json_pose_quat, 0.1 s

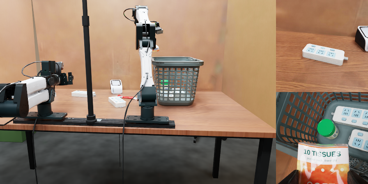R 440 -258 358, 53 -41 -74, -84 -38 -38, 45. L 242 249 177, 100 1 -10, 2 -100 8, 97. Camera -954 -287 381, 97 8 -22, 9 -100 0
{"right": {"position": [0.440, -0.258, 0.358], "rotation": [0.010, 0.749, -0.557, 0.359], "gripper": 0.045}, "left": {"position": [0.242, 0.249, 0.177], "rotation": [0.022, 0.740, 0.035, 0.671], "gripper": 0.097}}

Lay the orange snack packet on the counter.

{"right": {"position": [0.433, -0.231, 0.352], "rotation": [0.009, 0.752, -0.553, 0.358], "gripper": 0.044}, "left": {"rotation": [0.022, 0.739, 0.035, 0.672]}}
